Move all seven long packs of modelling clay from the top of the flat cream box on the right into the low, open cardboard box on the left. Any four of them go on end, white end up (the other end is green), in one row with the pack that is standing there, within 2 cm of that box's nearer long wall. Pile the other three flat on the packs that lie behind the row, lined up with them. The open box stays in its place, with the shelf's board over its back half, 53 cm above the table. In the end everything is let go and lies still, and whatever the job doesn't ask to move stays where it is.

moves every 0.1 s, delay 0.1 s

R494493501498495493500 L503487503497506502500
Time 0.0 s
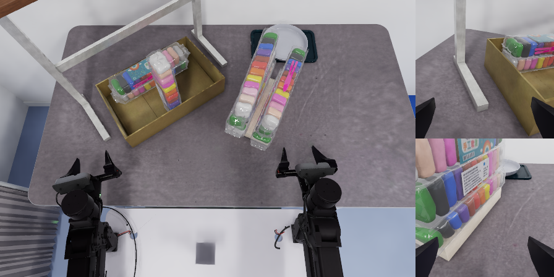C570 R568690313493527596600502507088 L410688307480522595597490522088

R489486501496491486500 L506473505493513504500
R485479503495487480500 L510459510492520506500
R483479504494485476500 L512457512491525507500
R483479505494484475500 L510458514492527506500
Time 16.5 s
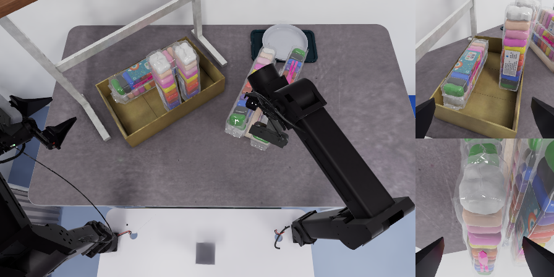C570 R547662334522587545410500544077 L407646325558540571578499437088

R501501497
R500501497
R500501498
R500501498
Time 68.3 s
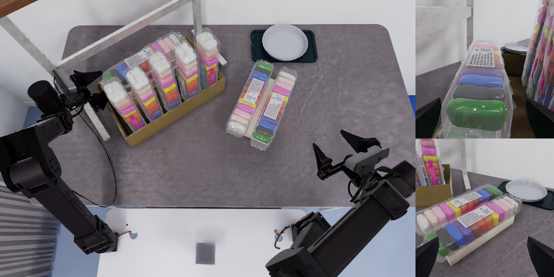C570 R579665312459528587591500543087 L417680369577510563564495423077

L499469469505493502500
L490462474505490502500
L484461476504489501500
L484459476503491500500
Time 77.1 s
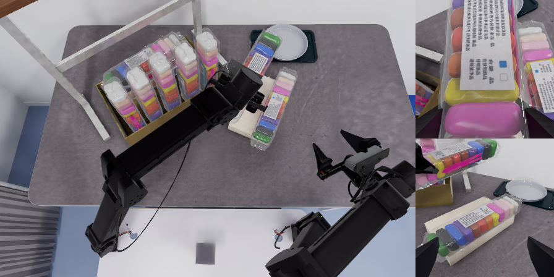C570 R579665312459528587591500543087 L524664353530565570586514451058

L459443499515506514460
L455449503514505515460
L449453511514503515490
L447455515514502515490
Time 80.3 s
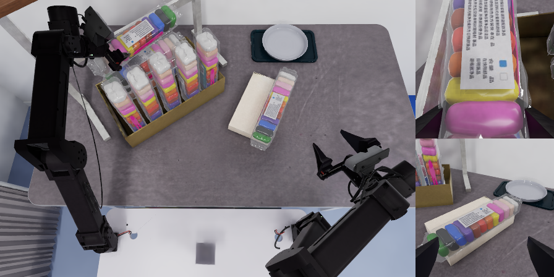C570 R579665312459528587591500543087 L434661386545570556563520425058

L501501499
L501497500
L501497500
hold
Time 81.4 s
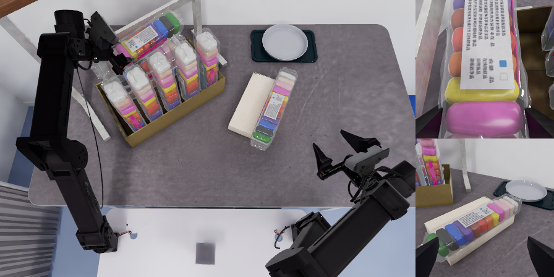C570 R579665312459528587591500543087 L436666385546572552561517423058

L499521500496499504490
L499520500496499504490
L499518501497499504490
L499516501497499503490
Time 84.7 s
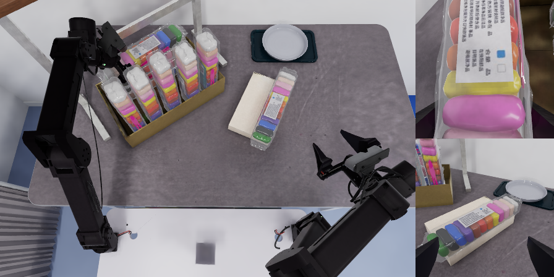C570 R579665312459528587591500543087 L434677384537580547562517423072

L509491501503503495500
L508492501502503496500
L505494500501501497500
L502486498
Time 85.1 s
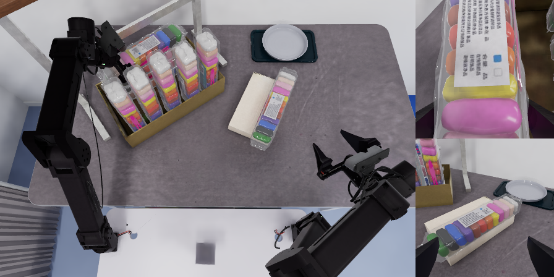C570 R579665312459528587591500543087 L435676384540578548561517422073

L501479496501500499500
L497469498504500496500
L492467498506500493500
L491459502509499488500
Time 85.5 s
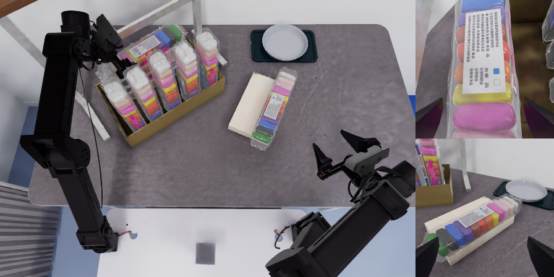C570 R579665312459528587591500543087 L436668384543575551561518422073

L494454506511498486500
L506451509511497482500
L516450509510496479500
L532450505508495476500
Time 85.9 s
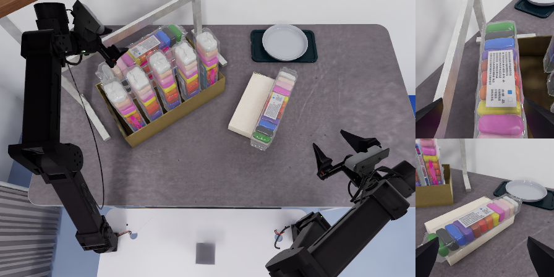C570 R579665312459528587591500543087 L434651386553558562566516427073

L545452501506495475500
L559463493503496478500
L563474487502496482500
L561486481501495488500
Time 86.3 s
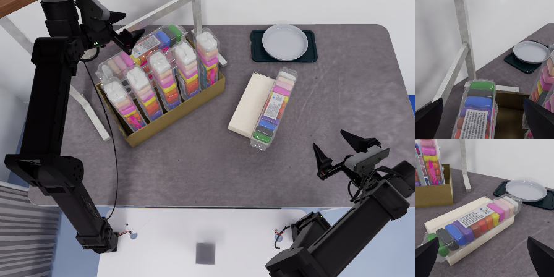C570 R579665312459528587591500543087 L452636385564537567572502431073

L559490478501494492500
L556491473500493496500
L555491470500493498500
L552495468500493500500
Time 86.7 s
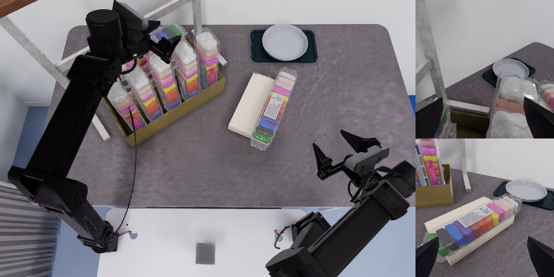C570 R579665312459528587591500543087 L477633375564532570574496433073

L551498467499492501500
L550506467498491503500
L549513467497491504500
L545527471496491504506
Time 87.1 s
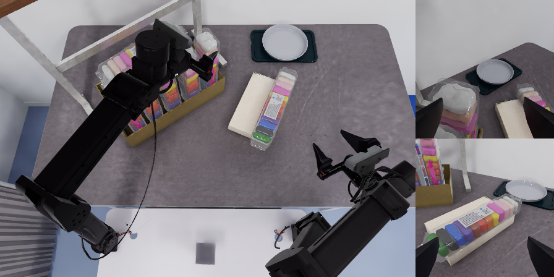C570 R579665312459528587591500543087 L500634361560535572578497437073

L543536475495491504506
L541546479495491505506
L539548480495491505500
L535549481496491504500
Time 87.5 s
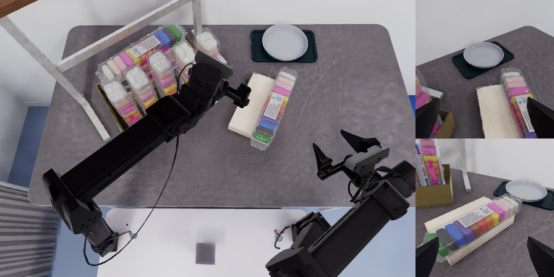C570 R579665312459528587591500543087 L519648350552543573582498443080

L533551482496491503500
L532552483496491503500
L531554482496491503500
L530554481497492503500
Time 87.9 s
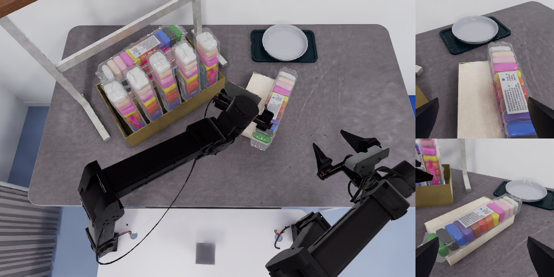C570 R579665312459528587591500543087 L533669341544552573586499449081

L529552482498492502500
L526550483499492501500
L523549483499492501500
L512528492500494500500
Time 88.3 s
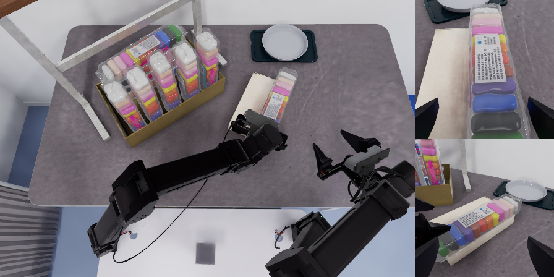C570 R579665312459528587591500543087 L544690333537557573589501454081

L503508500501496500500
L498495506502496499500
L497497506502496500500
L497500504501497500500
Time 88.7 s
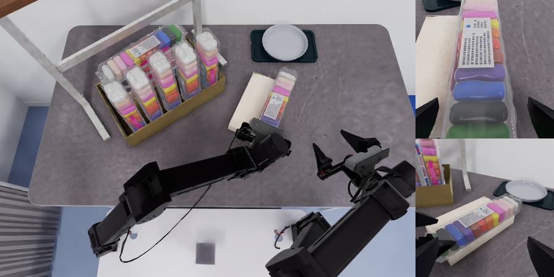C570 R579665312459528587591500543087 L547695331536558574590500456081

L497500504
L498501503
L499501502
hold
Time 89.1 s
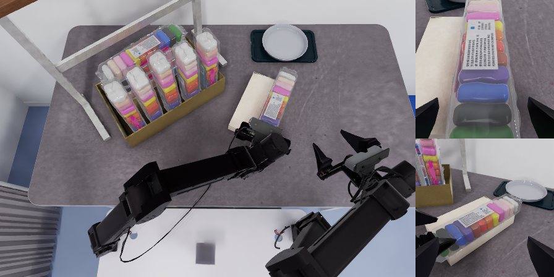C570 R579665312459528587591500543087 L547695332534557575591500458081

hold
hold
L504511507501500500500
L508523515502501500500
L508526516
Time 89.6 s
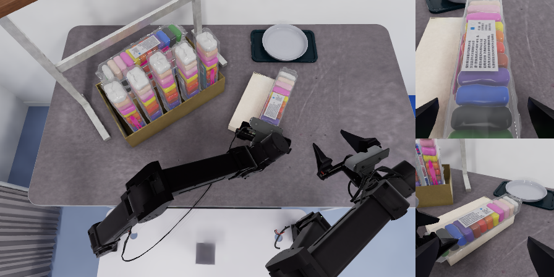C570 R579665312459528587591500543087 L547697333534556575591500459081

L507519512
L507506505501502499460
L505501501500502499460
L503499499500502500460
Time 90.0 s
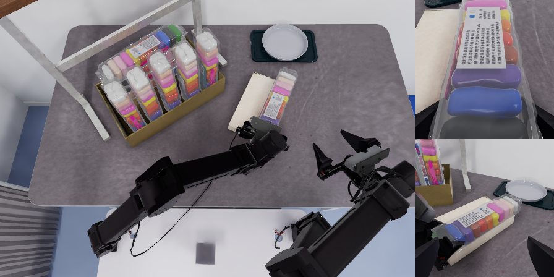C570 R579665312459528587591500543087 L549704338533555576591502459060

L502500499500501500460
L503500499500501499460
L502499499500501499460
L502500499500501500460
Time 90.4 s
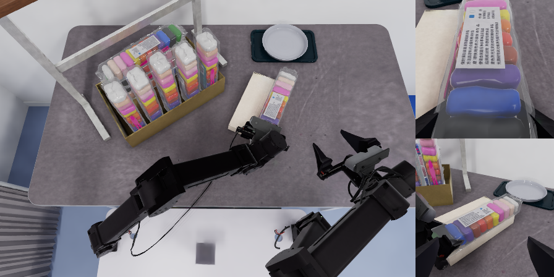C570 R579665312459528587591500543087 L549704338533555576591502459058

L502499499
L502500499
L502500499
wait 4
L501484499501501499490
L501468499502501499490
L494448503504501497490
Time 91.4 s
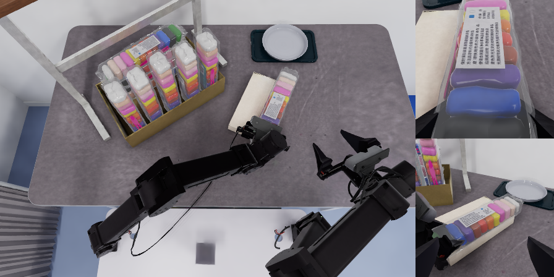C570 R579665312459528587591500543087 L549703337534556575590502457058

L487430511508499494490
L478426519509498493490
L471434523508499495490
L480461516505499497490
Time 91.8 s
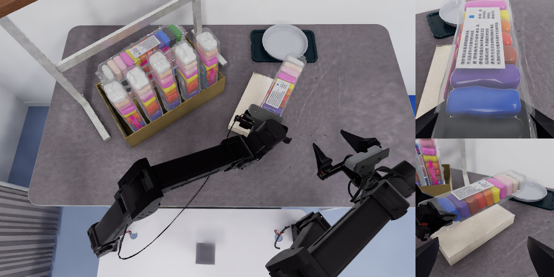C570 R579665312459528587591500543087 L545682339539550577589501454058

L491481508503499498490
L498493501
L498493501
L498491503502498498490
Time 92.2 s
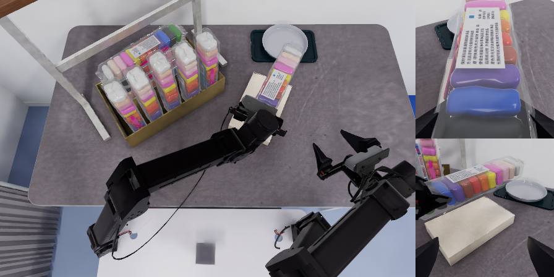C570 R579665312459528587591500543087 L542677342540549578589502454058

L498490503502498498490
L498490503502497498490
L498491503502498498490
L499493502502498498490
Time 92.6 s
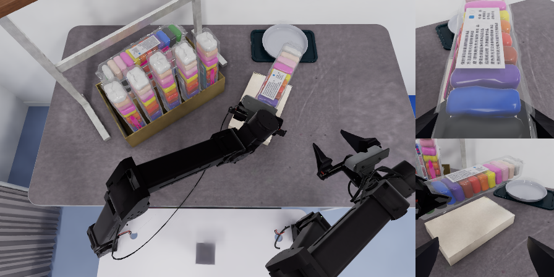C570 R579665312459528587591500543087 L541677342539548578589502454058

L500496501
hold
hold
hold
